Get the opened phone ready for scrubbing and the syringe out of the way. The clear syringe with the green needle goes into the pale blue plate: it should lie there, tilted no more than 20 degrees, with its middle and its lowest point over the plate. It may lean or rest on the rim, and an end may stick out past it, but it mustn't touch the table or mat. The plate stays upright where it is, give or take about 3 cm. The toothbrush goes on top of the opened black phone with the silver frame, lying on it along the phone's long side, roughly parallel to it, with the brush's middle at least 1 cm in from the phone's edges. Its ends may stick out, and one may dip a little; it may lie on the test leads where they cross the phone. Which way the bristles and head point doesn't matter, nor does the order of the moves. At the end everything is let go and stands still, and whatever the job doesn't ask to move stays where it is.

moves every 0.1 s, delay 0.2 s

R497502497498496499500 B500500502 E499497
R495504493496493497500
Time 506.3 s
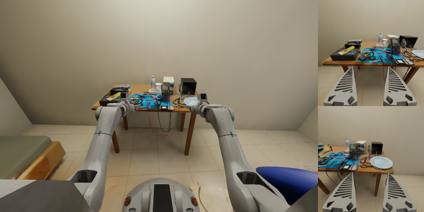C530 R565610441501542591600497500119e553591284 L447611441499542591600501501119e437591284 E500530

R490506486494486495490
R486507482492481494490
R490509478490478491487
R489509477489477490492
R492508477489477490487
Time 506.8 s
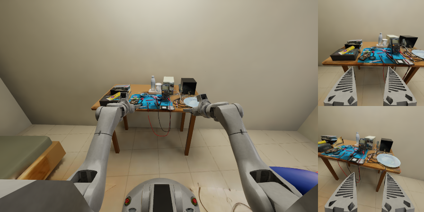C530 R558614435484551584597491524106e565591285 L447611441499542591600501501119e437591284 E500530

R493508477489476491492
R494507478489476491488
R495505480489477490492
R494502481490477490487
R493500483491477491492
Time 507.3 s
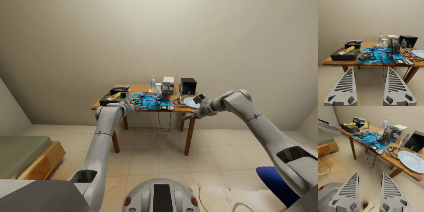C530 R548622419460573555571488569082e589578294 L447611441499542591600501501119e437591284 E500530

R493499484491477491488
R492500484491477491492
R491498487492479492489
R489498488492480493493e489467529
R490497493495485495494e491471523
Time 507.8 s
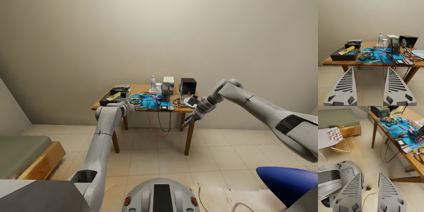C530 R541627407456587520535496593062e593563306 L447611441499542591600501501119e437591284 E500530

R494489501498490498500
R496494500499495499500
R497497500
hold
hold
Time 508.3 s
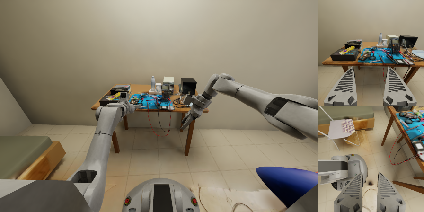C530 R538627404458590508520500598056e590555314 L447611441499542591600501501119e437591284 E500530

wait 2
B505501504
B510502507
B515502510
B519503512
B521504513
B521504513
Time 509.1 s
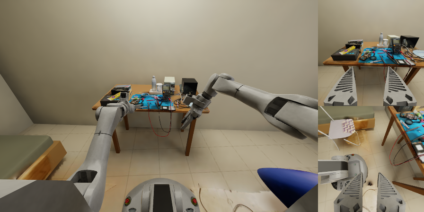C530 R536629403459591509520500598056e587557313 L445613441500542591600501500119e434593284 E500530

B522504513
B522504512
B522504513
B522504513
B522505513
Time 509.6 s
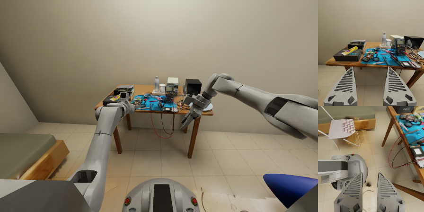C529 R536623406458591508519500598056e588552316 L445607443499542591600501501119e435588286 E500530

B521505513
B521505513
B521504512
B521504512
B522504512
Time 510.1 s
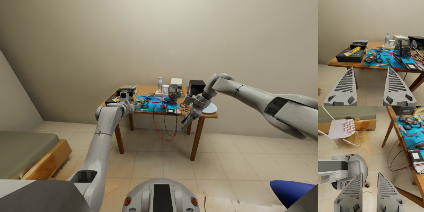C530 R540627405459591509520500598056e591555314 L449611442499542591600501500119e438591285 E500530

B522504513
B522504513
B522504513
B522504513
B522504513
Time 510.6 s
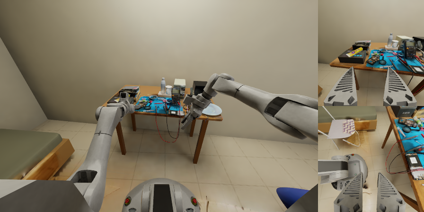C530 R542627402458591508519500598056e594556312 L451611439498542591600501502119e442591281 E500530

B522505513
B522505513
B522505513
B522504513
B522504512
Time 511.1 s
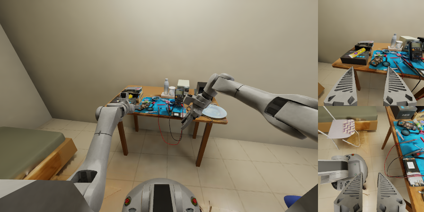C530 R538629410458591508519500598056e590557320 L447613446498542591600501502119e438593289 E500530

B522504512
B522504512
B522504513
B522504513
B521504513
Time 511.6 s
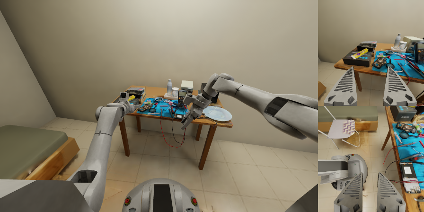C529 R539625406459591509522500598056e588553315 L449609446501542591600501499119e435589289 E500530

B521504513
B521504512
B522504513
B522504513
B522504513
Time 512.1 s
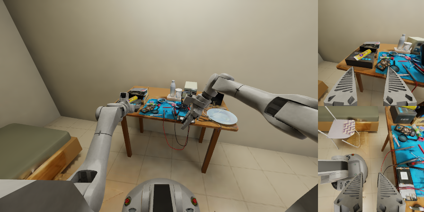C530 R539627406458591508519500598056e591555316 L447611442498542591600501502119e438591285 E500530

B522504513
B522504513
B522504512
B522504512
B522504512
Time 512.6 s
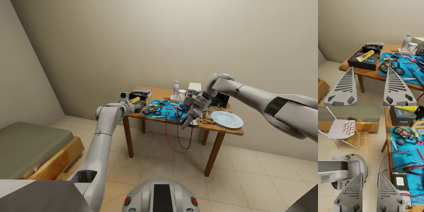C530 R539627406459591508520500598056e590556316 L448611444499542591600501501119e437591287 E500530

B522504513
B522504513
B522504513
B522504513
B522504513
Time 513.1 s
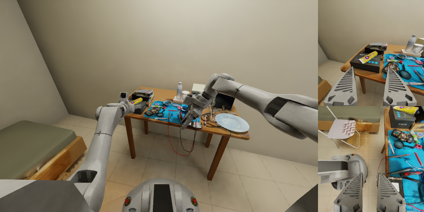C530 R540628405459591508520500598056e591557315 L449612443499542591600501501119e439593285 E500530

B522504513
B522504513
B522504512
B522504512
B522504512
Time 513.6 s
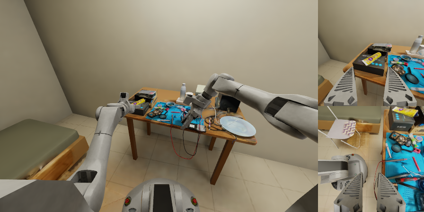C530 R538627401459591509521500598056e588555310 L447611439500542591600501500119e435591282 E500530

B522504513
B522504513
B522504513
B522504513
B522504513
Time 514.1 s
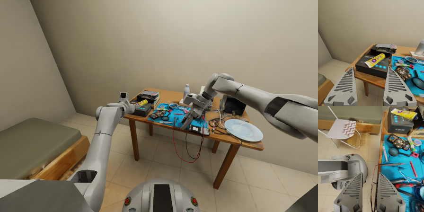C529 R540625407458591508518500598056e593553318 L449609442497542591600501503119e441589285 E500530

B522504513
B522504513
B522504513
B522504512
B522504512
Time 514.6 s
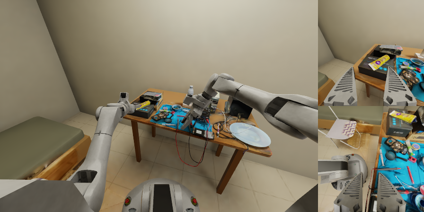C529 R540625408458591508518500598056e592553319 L448609443497542591600501503119e440589286 E500530

B522504512
B522504513
B522504513
B522504513
B522504512
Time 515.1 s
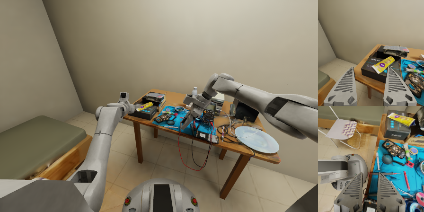C529 R540622411459591508520500598056e591551321 L449606448499542591600501501119e439587291 E500530

B522504512
B522504512
B522504513
B522503513
B517503509
